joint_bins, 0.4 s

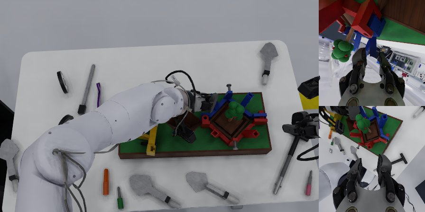R joints -38 -4 28 -111 15 -5 51, 399 -292 229, 35 51 -79, 42 -84 -35, 39. L joints 3 -85 41 -59 138 13 9, 536 -110 123, 28 -72 -63, 66 62 -42, 32. Camera 139 72 1019, 39 -2 -92, -6 -100 0

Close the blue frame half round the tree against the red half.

124 115 123 114 81 136 124 91 98 152 134 87 129 115 138 75
